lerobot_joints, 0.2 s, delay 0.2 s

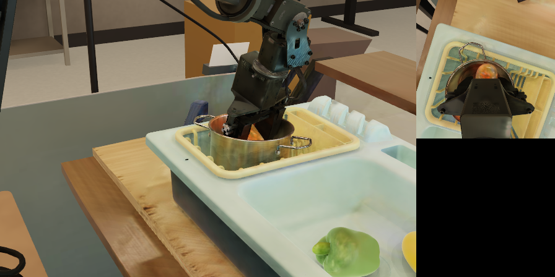R joints 17 17 4 19 69 -100, 328 148 55, -8 29 -95, 94 33 2, 43. Camera 15 -396 329, 39 83 -40, 90 -43 0
{"j1.pos": 16.7, "j2.pos": 16.6, "j3.pos": 4.4, "j4.pos": 19.3, "j5.pos": 69.3, "j6.pos": -100.3, "grip.pos": 76}

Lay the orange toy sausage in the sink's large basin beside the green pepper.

{"j1.pos": 16.6, "j2.pos": 16.6, "j3.pos": 5.1, "j4.pos": 19.4, "j5.pos": 69.1, "j6.pos": -99.6, "grip.pos": 78}
